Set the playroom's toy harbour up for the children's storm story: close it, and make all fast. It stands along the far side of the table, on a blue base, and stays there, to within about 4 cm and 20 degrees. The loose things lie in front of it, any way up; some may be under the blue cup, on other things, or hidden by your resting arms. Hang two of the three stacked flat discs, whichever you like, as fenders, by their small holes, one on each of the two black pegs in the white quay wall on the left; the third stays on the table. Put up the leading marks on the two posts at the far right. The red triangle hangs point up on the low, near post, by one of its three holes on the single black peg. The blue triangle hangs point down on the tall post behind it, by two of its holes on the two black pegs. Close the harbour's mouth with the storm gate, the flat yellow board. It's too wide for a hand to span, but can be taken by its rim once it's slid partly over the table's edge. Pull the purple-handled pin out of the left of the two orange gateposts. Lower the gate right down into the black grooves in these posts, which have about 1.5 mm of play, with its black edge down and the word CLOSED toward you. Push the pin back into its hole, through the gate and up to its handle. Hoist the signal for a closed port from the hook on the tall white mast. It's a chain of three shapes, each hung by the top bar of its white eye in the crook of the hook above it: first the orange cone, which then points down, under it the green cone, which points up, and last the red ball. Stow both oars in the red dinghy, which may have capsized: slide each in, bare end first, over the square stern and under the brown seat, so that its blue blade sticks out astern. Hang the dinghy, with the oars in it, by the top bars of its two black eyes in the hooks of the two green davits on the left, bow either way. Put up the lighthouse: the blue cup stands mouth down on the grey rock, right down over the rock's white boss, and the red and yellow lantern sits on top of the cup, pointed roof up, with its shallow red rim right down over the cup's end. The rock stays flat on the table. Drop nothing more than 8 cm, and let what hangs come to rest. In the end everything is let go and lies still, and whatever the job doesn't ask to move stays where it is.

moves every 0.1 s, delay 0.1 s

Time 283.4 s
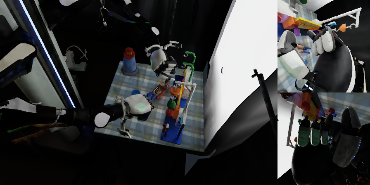C552 R494679358486578561407512464028 L541671410538589475483480404037

R482499464506511512500 L494511513501517490505
R482499464506511512500 L494511513502517489505
R482499465507511513500 L494512513502516489505
R482498465507511513500 L492513510502517490500
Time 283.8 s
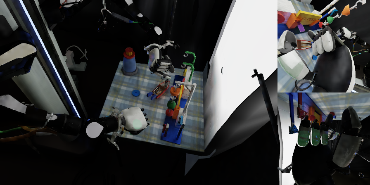C552 R486679346482564574402495481028 L538675416546582466456488411038

R483498466506510513500 L493514509502517491500
R489499476502506508500 L496510504501511495500
R491499479502505507500 L498509502501508496500
R490497483504506508500 L497508501501508495500
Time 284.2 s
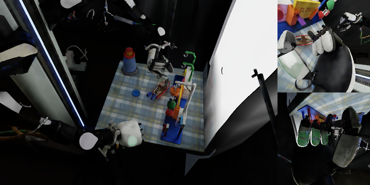C552 R481678338482555581402482491028 L537679419548578460441495419038

R489499481503506508500 L496508501500508495500
R494499485501504505500 L498507501501505497500
R494499488501503505500 L498508500
R495498490502503505500 L498509499
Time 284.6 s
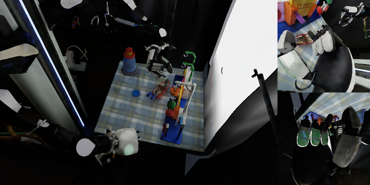C552 R478678333482551584404474496028 L536681419549576457436499424038

R495498490502503504500 L498510498
R495499490501503504500 L499509498500502500500
R495499491501503504500 L499508498
R496498491501502504500 L499508499
